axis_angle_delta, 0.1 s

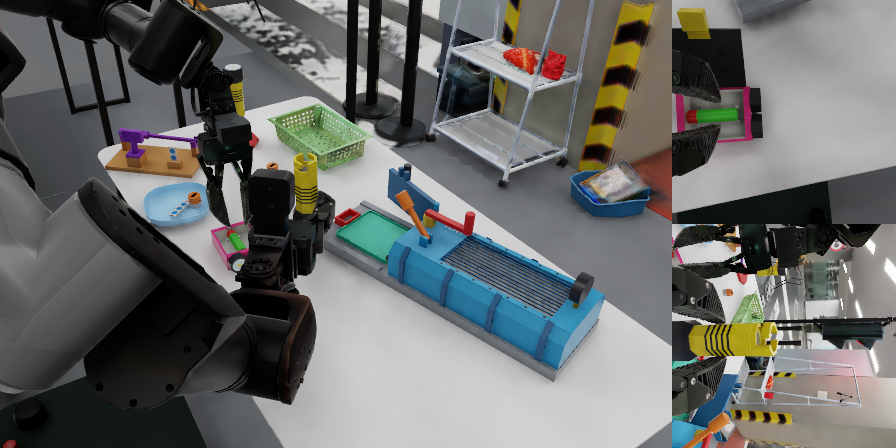R 405 -172 219, 63 77 -9, 78 -63 1, 34. L 358 14 74, -2 -24 -97, -99 11 0, 25. Camera 63 -853 722, 40 70 -59, 87 -50 0

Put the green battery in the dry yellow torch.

right position: 0.0 0.0 0.0; rotation: -0.44 0.86 0.26 0.1; gripper: 0.0
left position: -0.1 -0.4 -0.7; rotation: 0.19 0.19 0.96 1.4; gripper: 2.5
